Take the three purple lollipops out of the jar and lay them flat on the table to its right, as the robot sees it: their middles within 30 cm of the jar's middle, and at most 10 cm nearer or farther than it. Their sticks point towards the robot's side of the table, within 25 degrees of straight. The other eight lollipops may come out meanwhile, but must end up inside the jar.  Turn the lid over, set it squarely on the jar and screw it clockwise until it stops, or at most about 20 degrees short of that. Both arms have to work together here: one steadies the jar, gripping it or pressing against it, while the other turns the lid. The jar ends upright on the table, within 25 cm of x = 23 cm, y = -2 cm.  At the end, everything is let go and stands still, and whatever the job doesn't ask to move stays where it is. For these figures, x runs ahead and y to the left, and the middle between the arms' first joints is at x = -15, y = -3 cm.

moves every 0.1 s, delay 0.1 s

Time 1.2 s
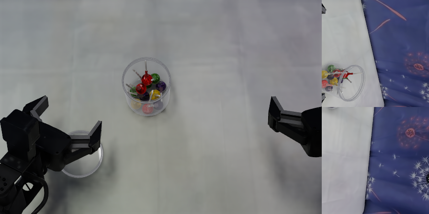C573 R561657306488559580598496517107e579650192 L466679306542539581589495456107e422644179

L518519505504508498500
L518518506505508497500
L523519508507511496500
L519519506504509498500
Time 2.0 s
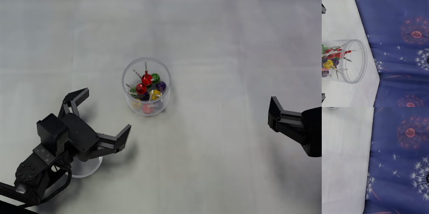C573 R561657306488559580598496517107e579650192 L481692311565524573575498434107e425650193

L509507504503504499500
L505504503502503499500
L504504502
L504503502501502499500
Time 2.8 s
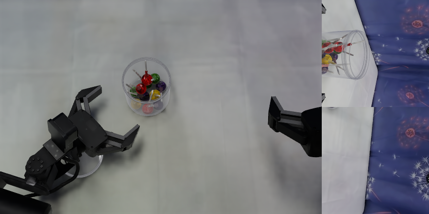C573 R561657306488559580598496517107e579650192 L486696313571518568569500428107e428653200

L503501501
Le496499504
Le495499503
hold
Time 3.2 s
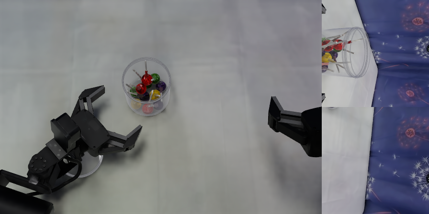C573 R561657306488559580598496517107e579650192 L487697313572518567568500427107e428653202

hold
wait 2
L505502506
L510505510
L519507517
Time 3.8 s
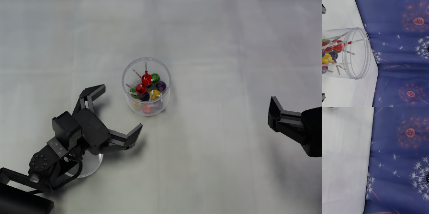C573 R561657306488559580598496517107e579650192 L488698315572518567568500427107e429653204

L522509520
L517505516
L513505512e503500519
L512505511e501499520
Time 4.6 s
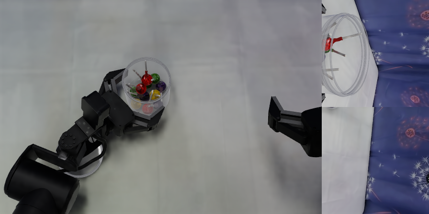C573 R561657306488559580598496517107e579650192 L499702325572518567568500427107e436655217

L504500503500501500473e497498507
L502500501500501500473e495498505
L500500499500500500480
L500500499500500500482
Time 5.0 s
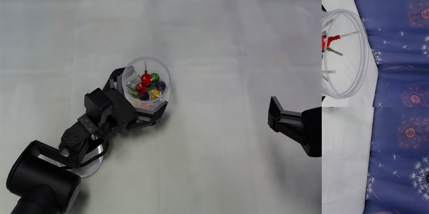C573 R561657306488559580598496517107e579650192 L500702326572518567568500427099e436654219

L501500499500500500482
L501500499500500500482
L501498499
L500496499
L500491500
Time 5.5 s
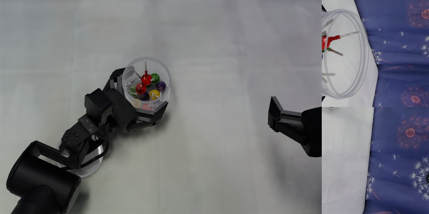C573 R561657306488559580598496517107e579650192 L500702326572518567568500427099e435654218

L500489501
L500491501e491498501
L499497500e493498502
hold
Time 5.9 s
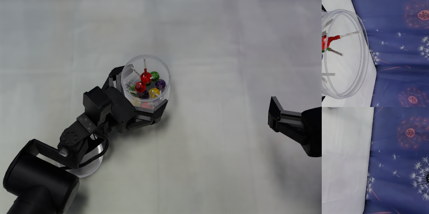C573 R561657306488559580598496517107e579650192 L500699326572518567568500427099e433654218

L501497501
L500497502
L500497502
L500498501
hold
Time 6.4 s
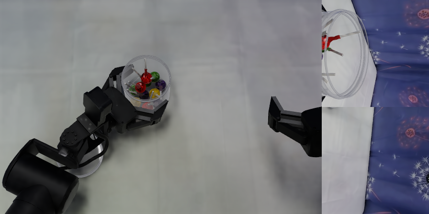C573 R561657306488559580598496517107e579650192 L500699326572518567568500427099e432654218

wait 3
L505499501503502502490
L510497502506504505490
L519495503509507508490
L525493503512509510490
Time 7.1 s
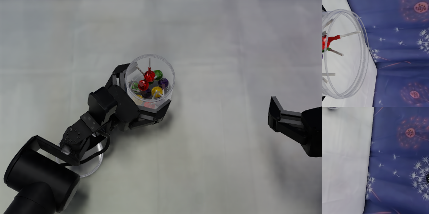C573 R561657306488559580598496517107e579650192 L503698326574518565565508424099e433653220

L527491504514509511490
L526492504514509511490
L526492504513509511490
L526492504513509511490e501493524
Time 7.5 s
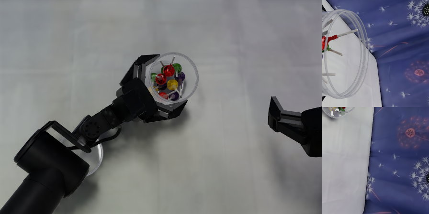C573 R561657306488559580598496517107e579650192 L514695328579519558549536421099e434652229

L526493504513509511490e500492524
L525496503513509513490
L524499503512508514490
L524501504511507514490
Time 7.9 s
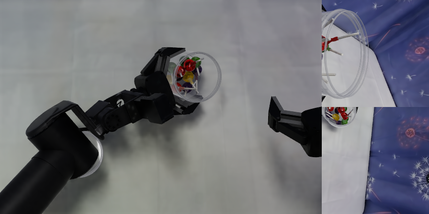C573 R561657306488559580598496517107e579650192 L523693329582523552533555423099e435649236

L524501504511507514490
L524501504511507514490
L523501504512507514490
L524501504512507515490e507490520
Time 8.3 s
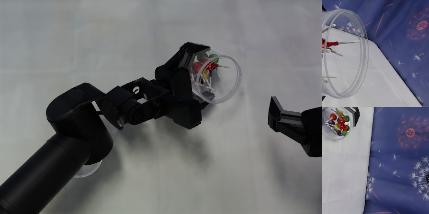C573 R561657306488559580598496517107e579650192 L534694331581534548509573433099e439647243

L521503504511506515490e506490519
L520503502511506515490
L515506501511504516490
L512507501510503517490
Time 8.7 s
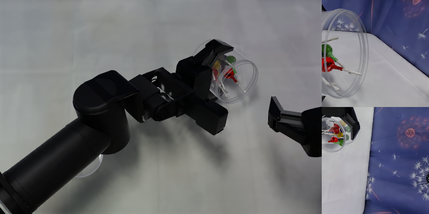C573 R561657306488559580598496517107e579650192 L540696332576544548489582443099e441644249

L510508501510503517490
L510507501510503516490
L510508501510503516490
L510508501510503517490e512492512
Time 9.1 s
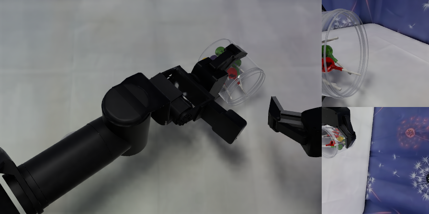C573 R561657306488559580598496517107e579650192 L543700333566554552466583456099e445643251

L509507500510502516490e512492511
L507506500511502514490
L506503498511501510490
L503500497512500508490
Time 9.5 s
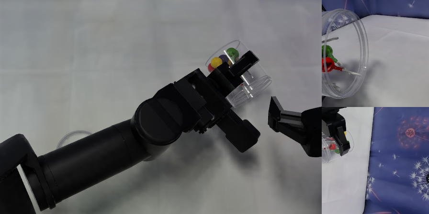C573 R561657306488559580598496517107e579650192 L547702333554559560447579471099e450641254

L502498495512500507490
L503499493511501506490
L494498494511501504490
L485497495511501503490
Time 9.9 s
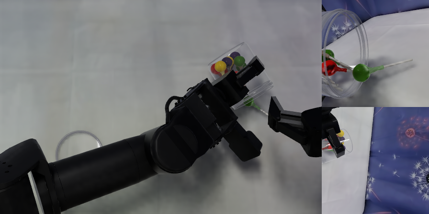C573 R561657306488559580598496517107e579650192 L547701332550553568440578483099e450642253

L477498496511500503490
L475497496510501503490
L474497496509501503490
L473497498509501502490
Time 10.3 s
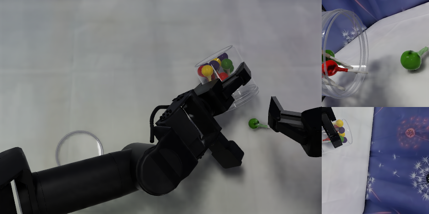C573 R561657306488559580598496517107e579650192 L538699331549544575436577496099e443643251

L474498497508501502490
L473499497507501502490
L474498497507501501490
L473498498507501502490
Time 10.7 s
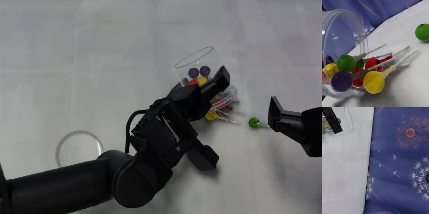C573 R561657306488559580598496517107e579650192 L527698330549537579434575506099e433643248

L473499498506501502490
L473499498506500502490
L473499498506500502490
L473500497505501501490
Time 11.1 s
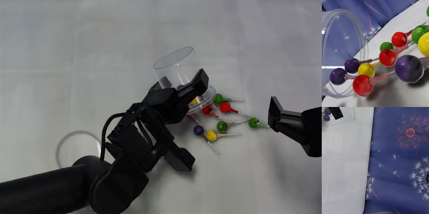C573 R561657306488559580598496517107e579650192 L516697329549531581432572514099e425641246

L473499500505501501490
L475499501504500501490
L485499500
L489494505
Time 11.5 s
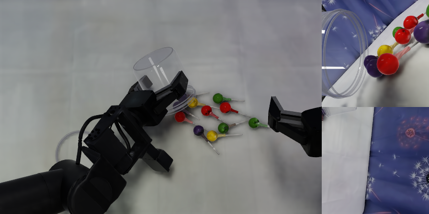C573 R561657306488559580598496517107e579650192 L507696329550526583431570519099e419639244

L489487511498500500490
L489484513496499499490
L493483511496498498490
L498490505
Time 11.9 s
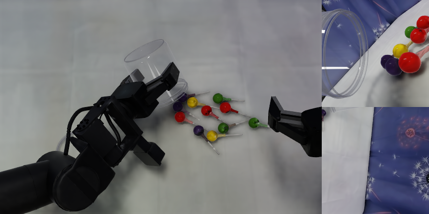C573 R561657306488559580598496517107e579650192 L503691332550530581432572515099e414636245

L499496503
hold
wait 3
L499502500496499500490
L500503499492499499490
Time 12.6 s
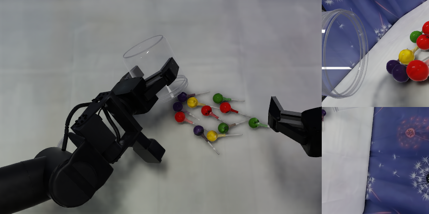C573 R561657306488559580598496517107e579650192 L503691333549531581432572513099e413635245

L502502497488499496490
L502504497485499495490
Re511497500 L503504497483498495490
Re513497500 L502503497483498495490
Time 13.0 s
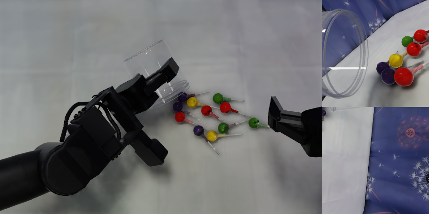C573 R561657306488559580598497518107e580650192 L503694331550544575436577497099e412634246

R504501500 L503502496484498494490
L502503497484498495490
L502500496486499491490
Re515496500 L501497495489498488490
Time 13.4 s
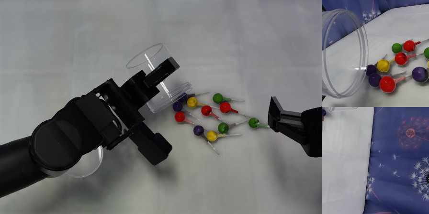C573 R561657306488559580598497518107e583649192 L505695328554557562446580474099e410632246

Re518495500 L497498494491497486490
R505501500 L498497490493498483490
L496497490493497483490
L496499490492497484490
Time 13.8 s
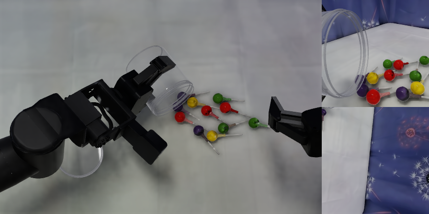C573 R561657306488559580598496517107e586648192 L505693326564550558465586464099e408632244

Re518494501 L497498490493497484490
Re521493501 L496498491493497483490
R503501500 L497498490493497483490
L496498491493497484490
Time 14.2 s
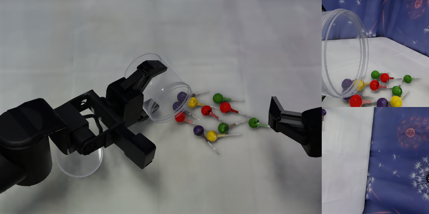C573 R562657306488559580598496517107e590647192 L505691321574537556492588453099e406634239

L497499489492496484490
Re519492501 L495500490492495484490
Re522491501 L495502488493493485490
R503502500 L494503488493491486490
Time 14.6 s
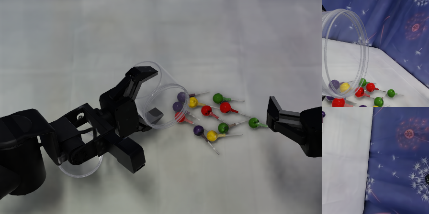C573 R561657306488558580598497517107e593646192 L504690318578525558513583446099e406635235

R499502499499499500500 L496504486492492486490
R498503499 L496503487491491486490
R495510498496495499460e523490507 L495503487491491485490
R491516496494492498460e530487512 L497502485492491485490
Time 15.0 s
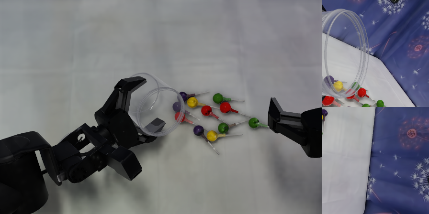C573 R560658305486560579598496520103e595645193 L502690313574516566537571441099e406638229

R493518496493491496460 L496503487492491486490
R490519495493490496460 L496503486492491486490
R490520495493490497460 L496503487492491486490
R490521495492490497461 L496503486492491486490
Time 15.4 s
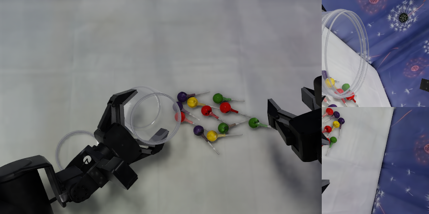C573 R557666303479568570594494533046e604641199 L500690309567508574559555441099e408642223

R491521495492490496477e527485523 L497505489491490487490e510511480
R491519495493490496490e528482524 L497508491490489488490e512511480
R493520495493490496500 L498510494490488488490
R491520495492490497500 L499512495489488490490
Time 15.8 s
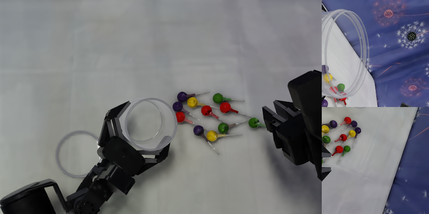C573 R552676300472577557587494550016e612637208 L499692305555506584578532447099e413646216

R493521495492490496500 L500512495489488490490
R493520496493490496500e516485528 L500511495489488490490
R493520495493491496500e516484528 L500511495489488490490
R494519496493492496500 L499510496490489492490
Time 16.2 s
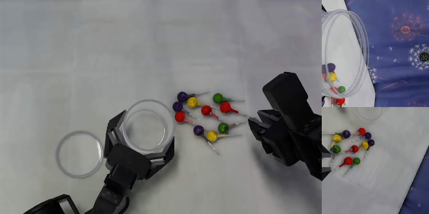C573 R548683298469584545579496561015e615634216 L498696304542511590589514457099e417649211

R498512498495495498500 L501507496493493495490
R500509498497496498500 L501506497496496497490
R500510498497496497500 L500506498497497497490
R499510497496497498500e508488516 L499507499498497498490
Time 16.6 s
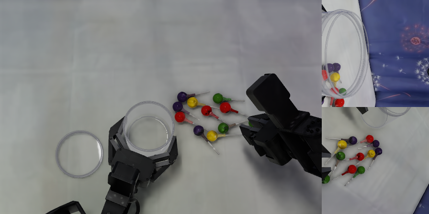C573 R545689297468587537572498569015e616632223 L498699303535516592593504464099e420650209

R501508499497498498500e510486515 L499506499498498498490
R505506500498498498500 L499505499498498499490
R503505499498499499500 L500504499
R504505500498499499500 L500505499
